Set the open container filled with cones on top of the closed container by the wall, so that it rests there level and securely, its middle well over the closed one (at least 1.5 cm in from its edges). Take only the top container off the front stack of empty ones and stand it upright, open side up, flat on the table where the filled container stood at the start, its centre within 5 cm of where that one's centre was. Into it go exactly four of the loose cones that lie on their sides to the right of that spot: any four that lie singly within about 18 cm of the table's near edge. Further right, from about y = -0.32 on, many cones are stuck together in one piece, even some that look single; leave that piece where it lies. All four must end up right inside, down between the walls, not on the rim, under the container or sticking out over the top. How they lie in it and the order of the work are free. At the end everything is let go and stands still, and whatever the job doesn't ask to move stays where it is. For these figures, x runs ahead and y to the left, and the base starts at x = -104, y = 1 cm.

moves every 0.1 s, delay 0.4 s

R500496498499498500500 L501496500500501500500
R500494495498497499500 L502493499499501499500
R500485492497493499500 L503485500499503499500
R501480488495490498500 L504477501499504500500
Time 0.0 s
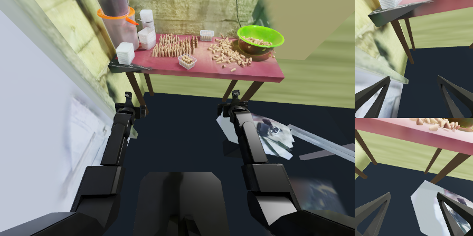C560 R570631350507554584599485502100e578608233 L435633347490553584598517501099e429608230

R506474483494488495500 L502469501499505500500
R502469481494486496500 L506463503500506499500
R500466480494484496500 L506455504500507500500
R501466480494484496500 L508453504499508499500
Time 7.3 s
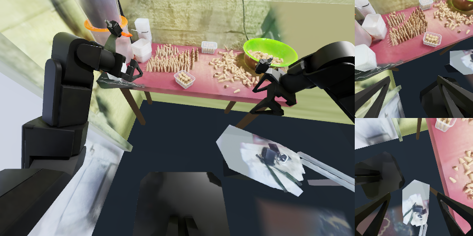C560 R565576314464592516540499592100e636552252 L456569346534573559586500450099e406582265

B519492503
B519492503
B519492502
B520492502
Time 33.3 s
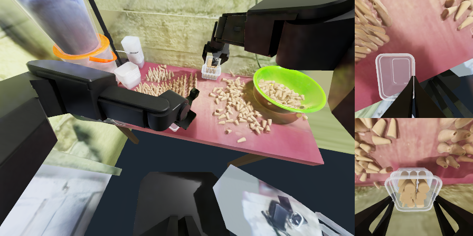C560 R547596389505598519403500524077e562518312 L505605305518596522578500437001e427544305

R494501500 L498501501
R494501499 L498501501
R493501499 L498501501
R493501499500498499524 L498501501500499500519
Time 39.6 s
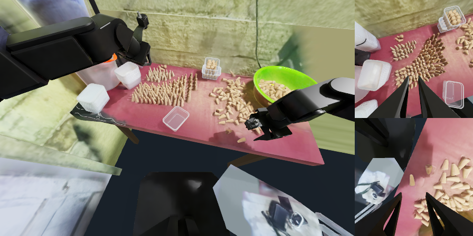C560 R570602289482598497479499598050e639529255 L470571355527582550587501451019e393527288

R504506501500501499495
R503504501500501499495
R502502501500501500495
R502502501
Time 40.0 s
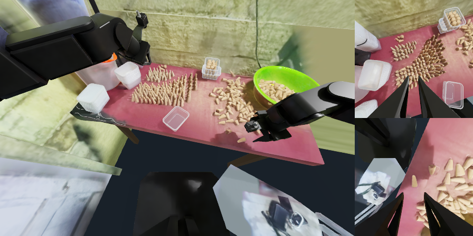C560 R570604288482598497479499598041e639529254 L470570355527582550588501452019e393527288

R503502501
R503501502
R503501502
R503501502
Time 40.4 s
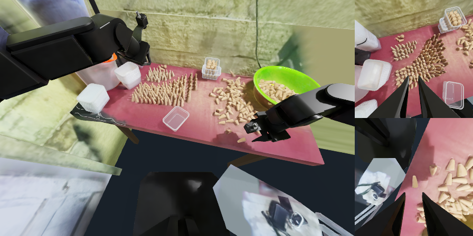C560 R570605287482598496479500598034e639529254 L469571355527582550588500452019e393527288

R503501501
hold
hold
hold
R499502500500499499500
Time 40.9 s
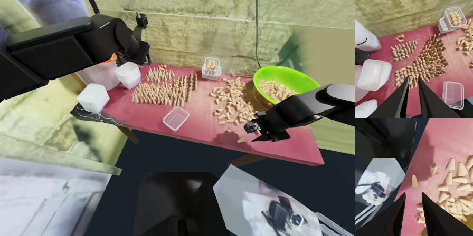C560 R570605288482598497479499598034e639529254 L469571355527582550588500452019e393527288

R498505500500497499500
R495506500500496500500
R494505500499497501500
R491506500499496501500
R489507501500495501500
R489507500500495501500
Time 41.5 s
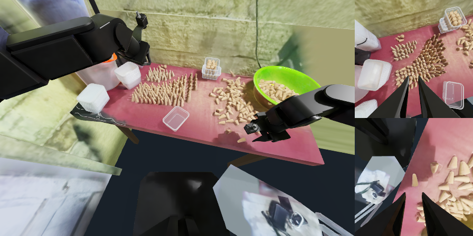C560 R572606287484599497478500597034e639530254 L469571355527582550588500452019e393527288

R490506499500495501500
R491506500500496501500
R492507500
R493508500
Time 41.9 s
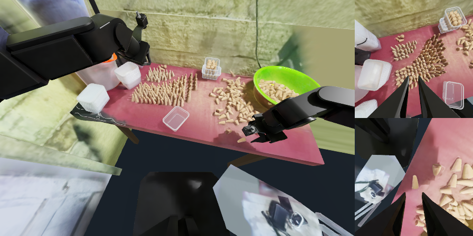C560 R570609287484599496473500596034e638531256 L469571355527582550588500452019e393527288

R493508500
R493507500
R493505501
R493506501
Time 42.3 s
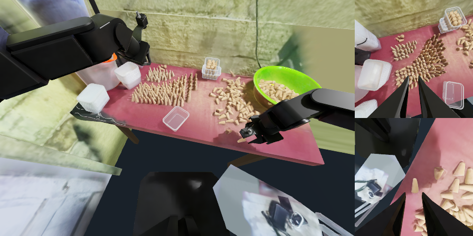C560 R569611287484599496471500596034e637533257 L469571355527582550588500452019e393527288

R494507501
R493507500
R494504500
R493502501
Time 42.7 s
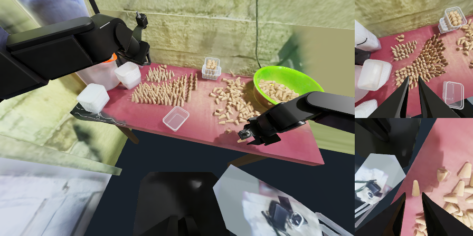C560 R569613287484599496471500596034e637534257 L469571355527582550588500452019e393527288

R493500501500499501495
R493500501500499501495
R493500501500499501492
R493500501499498501492
